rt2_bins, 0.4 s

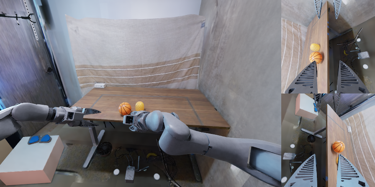R 583 74 199, 72 38 -59, 66 -8 75, 70. L 611 289 198, 60 -54 -59, -66 8 -75, 70. Base. Camera 46 26 648, 90 -1 -44, -1 -100 -1

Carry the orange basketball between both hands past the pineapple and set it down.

0 128 128 128 128 128 128 107 128 128 128 128 128 128 107 143 125 129
